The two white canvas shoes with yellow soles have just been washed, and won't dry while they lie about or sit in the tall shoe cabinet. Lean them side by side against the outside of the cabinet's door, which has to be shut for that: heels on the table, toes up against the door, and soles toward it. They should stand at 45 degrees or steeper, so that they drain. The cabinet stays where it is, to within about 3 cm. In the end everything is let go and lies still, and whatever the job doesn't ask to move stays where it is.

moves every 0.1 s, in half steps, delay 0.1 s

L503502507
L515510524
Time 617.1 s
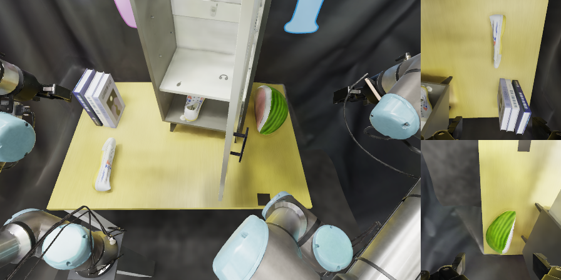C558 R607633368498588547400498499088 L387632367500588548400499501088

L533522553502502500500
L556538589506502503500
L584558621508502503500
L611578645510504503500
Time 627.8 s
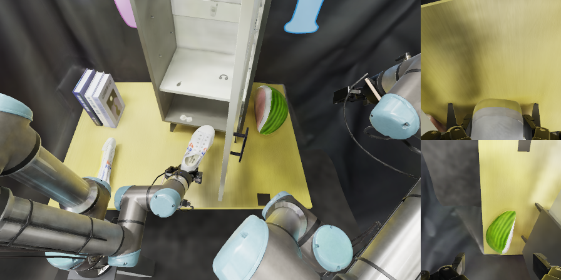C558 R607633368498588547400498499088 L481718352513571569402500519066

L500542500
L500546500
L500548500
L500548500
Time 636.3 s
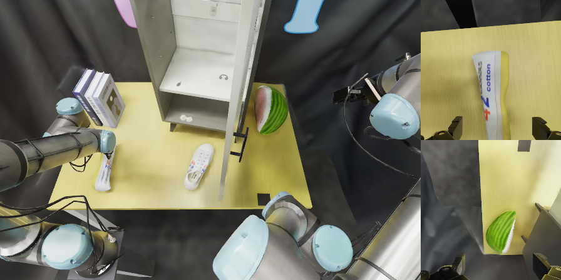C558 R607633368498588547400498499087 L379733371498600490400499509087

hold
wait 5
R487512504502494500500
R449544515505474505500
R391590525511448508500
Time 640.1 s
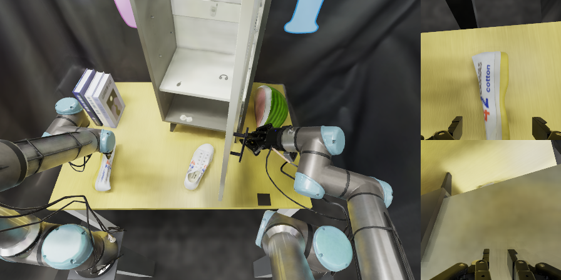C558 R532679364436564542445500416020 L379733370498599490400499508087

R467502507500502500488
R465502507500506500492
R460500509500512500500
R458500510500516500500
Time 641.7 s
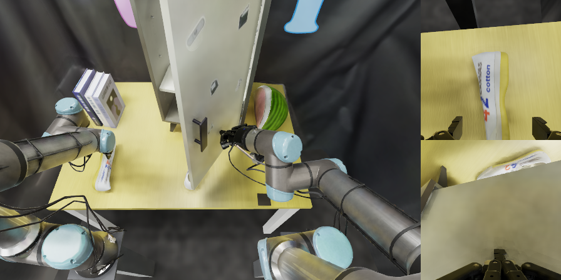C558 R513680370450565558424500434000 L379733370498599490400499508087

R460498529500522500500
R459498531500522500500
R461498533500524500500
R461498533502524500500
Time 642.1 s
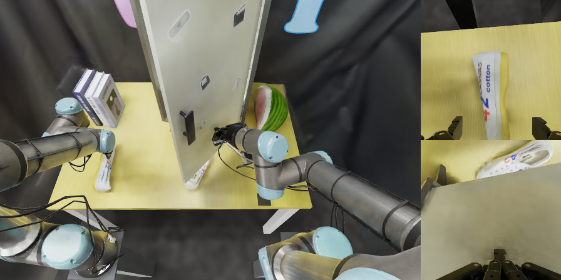C558 R508680373456565562419500442000 L379733370498599490400499508087

R463498535502524500500
R463498535502522500500
R464498537500522500500
R466498538500522500500
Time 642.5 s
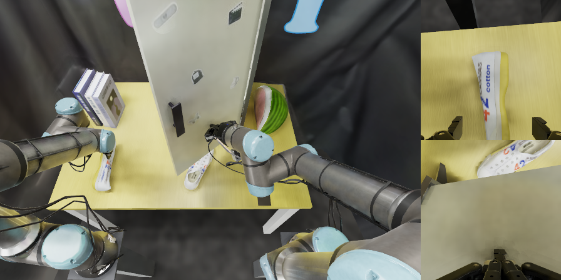C558 R503680377462565566413500450000 L379733370498599490400499508087

R466498540500522500500
R468498540500522500500
R470498542502522500500
R472498542502524500500
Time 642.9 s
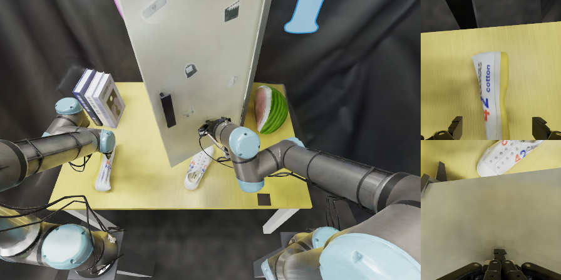C558 R500680382468565569409500458000 L379733370498599490400499508087

R472498542502524500500
R474498543500524500500
R475498545500522500500
R477498545500522500500
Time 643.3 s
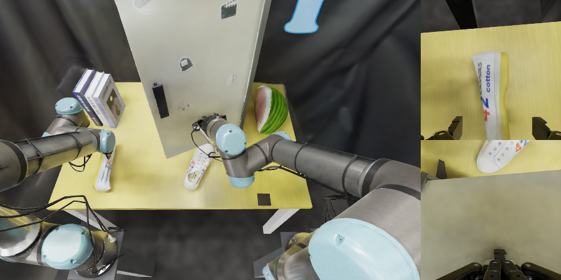C558 R496679387475565572406501467000 L379733370498599490400499508087

R479500546500522500500
R479500546500522500500
R481500546500522500500
R485500536500518500500
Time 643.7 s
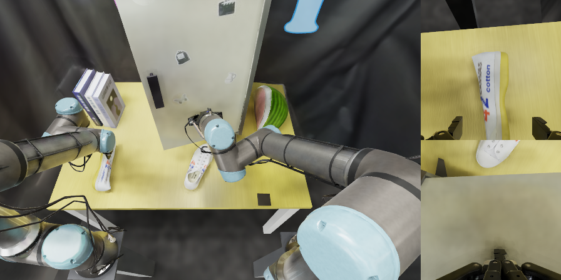C558 R494679392482565574403501476000 L379733370498599490400499508087

R487498537500518502500
R489498535502516502500
R491498535502516502500
R491500533500516500500
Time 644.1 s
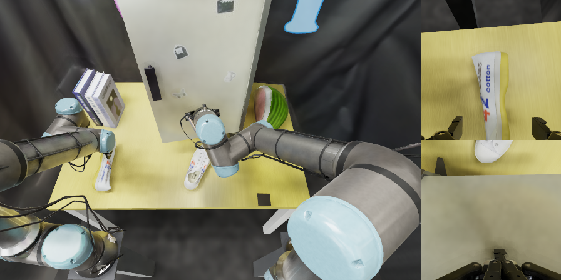C558 R493679397488565575401500484000 L379733370498599490400499508087

R493500533500516500500
R494500531500514500500
R494500527500514500500
R494500525500512500500
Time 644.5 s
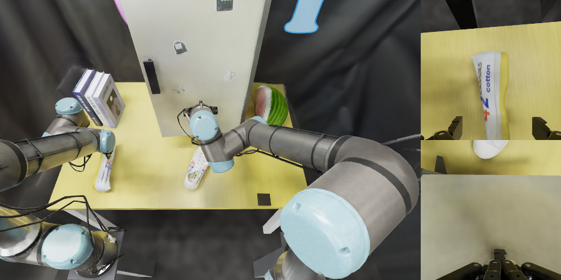C558 R492679400492565576401500490000 L379733370498599490400499508087

R495500523500510500500
R495500522500510500500
R495500518500508500500
R498500516500508500500
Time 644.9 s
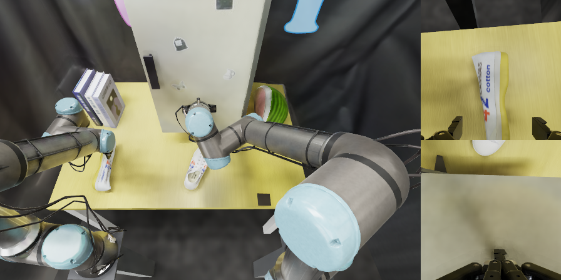C558 R491679403496565576400500494000 L379733370498599490400499508087

R498500516500506500500
R498500514500506500500
R498500514500506500500
R498500512
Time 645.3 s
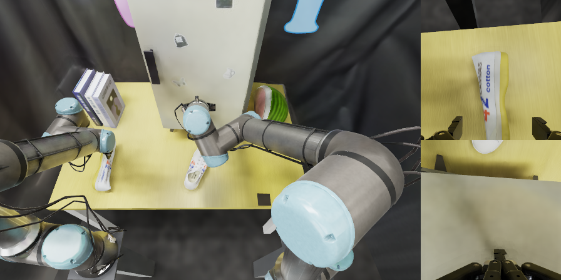C558 R491679405498565576400500497000 L379733370498599490400499508087

R498500512502506500500
R499500510
R499500510
R499500510500504500500
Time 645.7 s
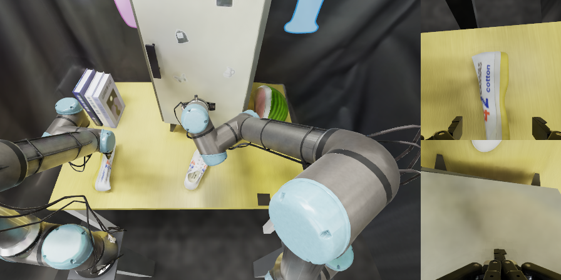C558 R491679406500565576400500499000 L379733370498599490400499508087

R499498510
R499498510500504500500
R499500510
R499500510500506500500
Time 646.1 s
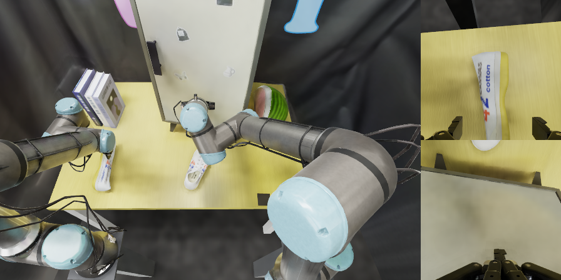C558 R491679407501565576400500501000 L379733370498599490400499508087

R499500510
R499500510
R497500508
R497500506
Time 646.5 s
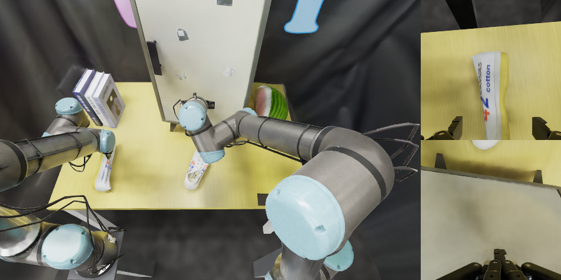C558 R491679408502565576400500503000 L379733370498599490400499508087

R497500504
hold
hold
hold
R497504492500502500540
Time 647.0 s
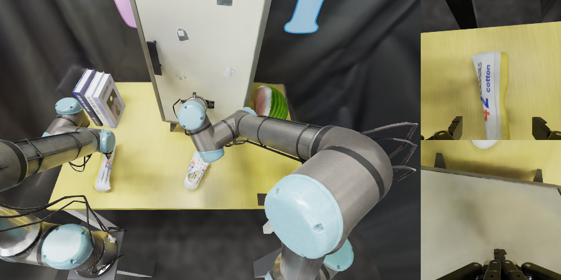C558 R491679409503565576400500503000 L379733370498599490400499508087

R496508485500502500540
R495512477500502500540
R495514475500500500540
R498516473500500500540
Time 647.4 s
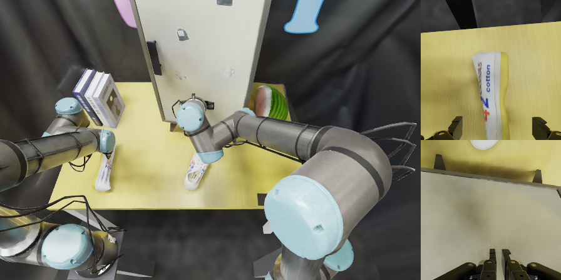C558 R490680408503565576400500504018 L379733370498599490400499508087

R497514475500500500540
R497512477500500500540
R497510479500500500540
R497508479500500500540
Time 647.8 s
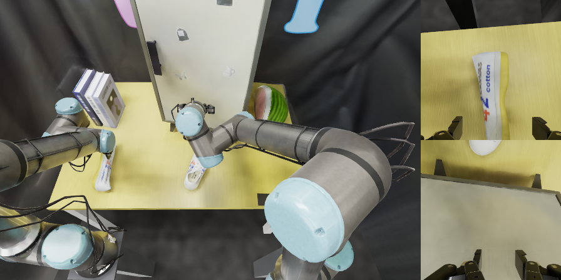C558 R490682405503565576400500504054 L379733370498599490400499508087

R499506482500500500527
R498506484500500500513
R500504486502500500508
R500504486
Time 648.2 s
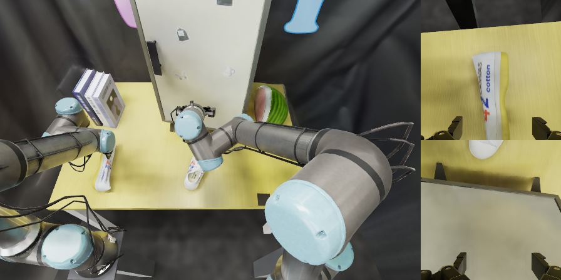C558 R490683403503565576400500504086 L379733370498599490400499508087

R500504488
R500504488
R499504490
R499504490
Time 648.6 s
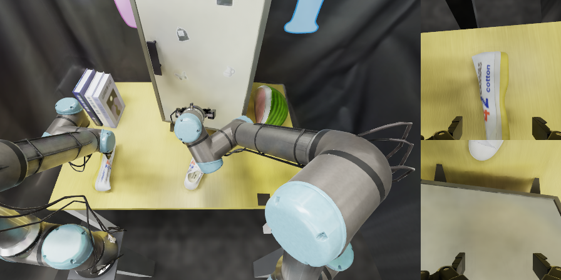C558 R489684401503564577400500504088 L379733370498599490400499508087

R499504492
R499504492
R499504492
R499504492
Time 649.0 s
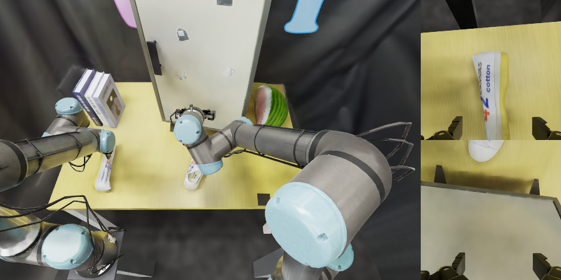C558 R489684400503564577400500504088 L379733370498599490400499508087

R499504492
R499504492
R501504492
R501504492
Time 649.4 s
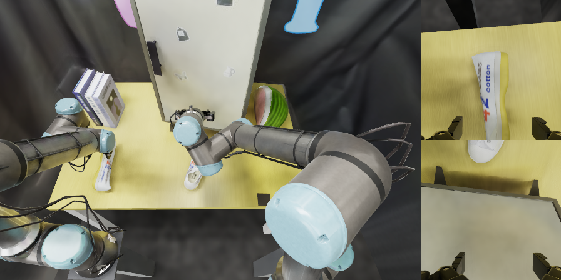C558 R489684400503564577400500504088 L379733370498599490400499508087

R501502492
R501502494
R501500496
hold
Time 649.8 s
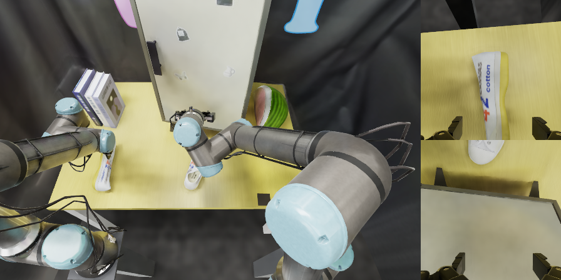C558 R489685399503564577400500504088 L379733370498599490400499508087

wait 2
R498516498494498501500
R493564493477498503500
R487632480452498507500
R484702459424502511500
R486754425397510516500
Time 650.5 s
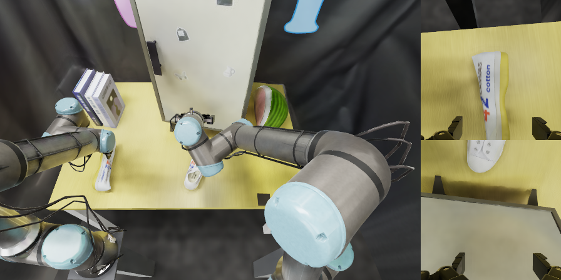C558 R488692397502571571400499503088 L379733370498599490400499508087

R491708432413510514500
R498714401401520516500
R502700375395528517500
R504686357388536519500
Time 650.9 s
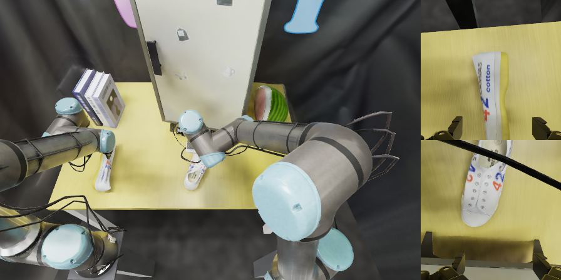C558 R486719389499592539400495508088 L379733370498599490400499508087

R504656355395538517500
R503612379413534514500
R502568417442526510500
R501538452465516505500
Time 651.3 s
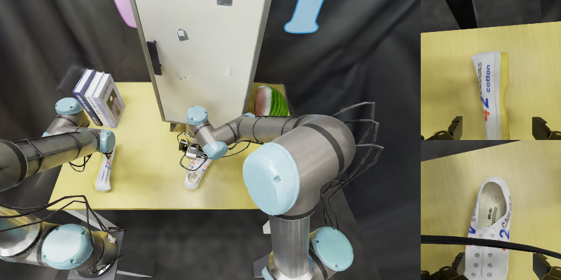C558 R487739372494600497403495524088 L379733370498599490400499508087

R499518476481510503500
R499510490490504501500
R501506496
hold
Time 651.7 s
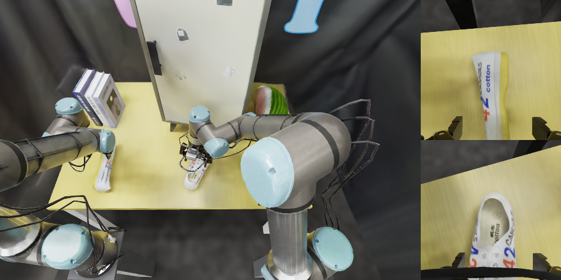C558 R487742368492599487405496529088 L379733370498599490400499508087

hold
hold
hold
hold
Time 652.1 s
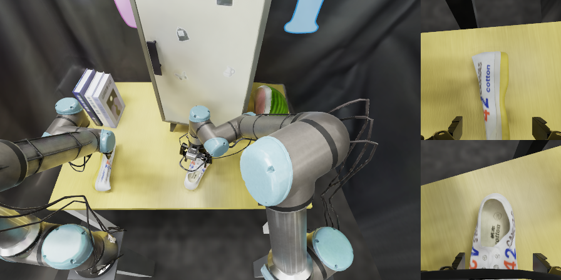C558 R487743368492599485405497530088 L379733370498599490400499508087

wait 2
R499508496496500501500
R495518489492500503500
R494530485487500504500
R493536481483500504500
R493540479481500503500
R493542479479500503500
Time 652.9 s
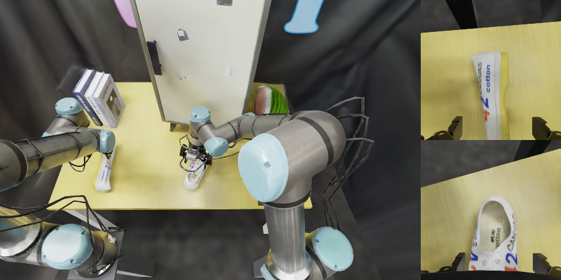C558 R486746366491598481405497530088 L379733370498599490400499508087

R493542477479500503500
R493542477479500505500
R491542477479500505500
R491542477479500505500
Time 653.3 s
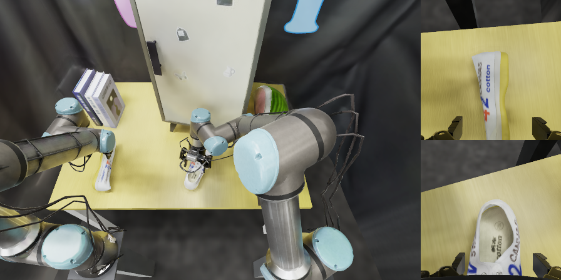C558 R485751364490596473405498530088 L379733370498599490400499508087

R491542477479500505500
R491542477479500503500
R493544477477500503500
R493542477479500503500
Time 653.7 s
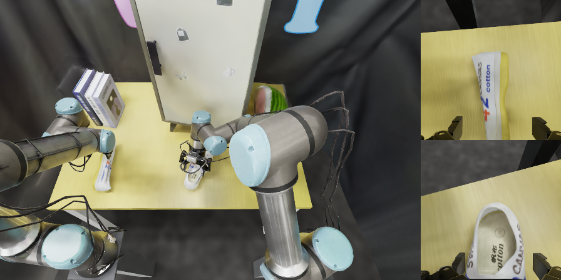C558 R484756361488593465405499530088 L379733370498599490400499508087

R494532483483500504500
R496522487490500503500
R497512492494500501460
R499506496496500501460
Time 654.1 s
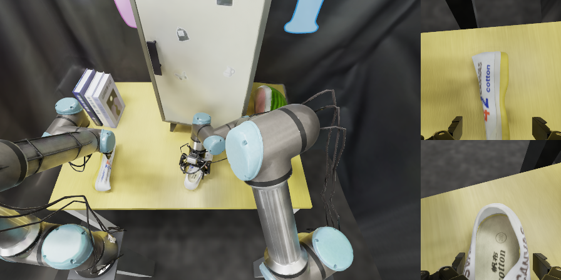C558 R484760359487590458405500530088 L379733370498599490400499508087

R500502498498500500460
hold
R500500500500500500460
R500500500500500500460
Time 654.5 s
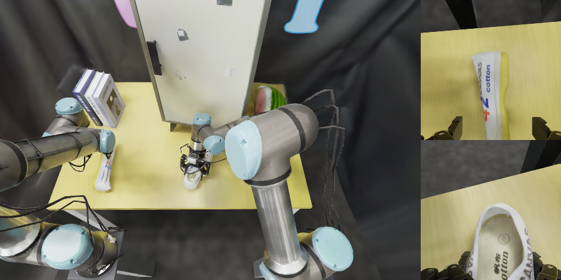C558 R484760359486589457405500530077 L379733370498599490400499508087

R500500500500500500460
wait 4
R500490500
R500480500
R500454500
R500430500
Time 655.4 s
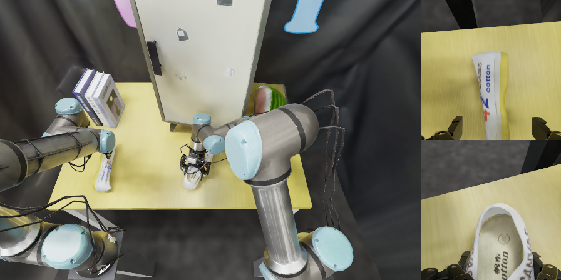C558 R484760358487589457405500530077 L379733370498599490400499508087

R498402502
R498384502
R498404502
R498430502
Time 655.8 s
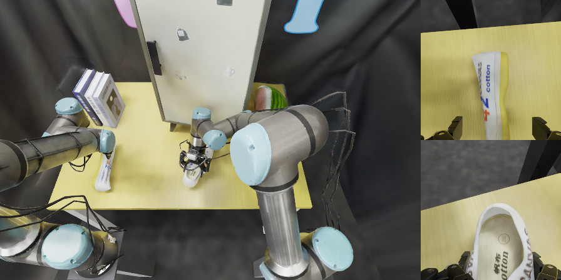C558 R484750358487589457405500530077 L379733370498599490400499508087

R500458500
R500476500
R500488500
hold
